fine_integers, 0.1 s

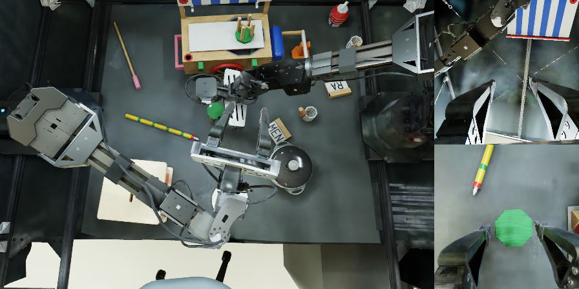R 32 37 55, -4 49 -87, 100 7 -1, 59. L -63 -20 331, 97 -22 -5, 22 97 -6, 46. Camera -239 26 818, 22 1 -97, 2 -100 -1
3157,3743,5520,-18516,-19866,-4836,5883,-6289,-2028,33068,1343,16233,-2227,4608

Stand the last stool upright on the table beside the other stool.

3353,2266,8461,-18479,-19813,-4919,5960,-6289,-2027,33071,1337,16236,-2234,4674
